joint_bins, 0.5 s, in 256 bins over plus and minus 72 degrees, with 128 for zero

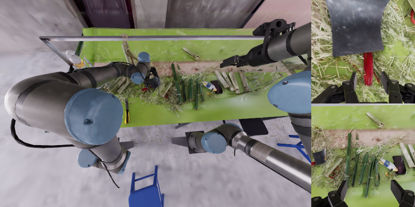R joints -72 -54 -111 -78 82 16, 373 -410 430, 50 -1 -87, 0 -100 1, 88. L joints -109 -114 -101 -55 92 49, 521 37 63, 0 -1 -100, -93 -38 0, 52. Camera 48 15 760, 38 -7 -92, -8 -100 4

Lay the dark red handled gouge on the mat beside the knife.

128 128 128 128 128 128 255 128 123 125 135 128 128 152
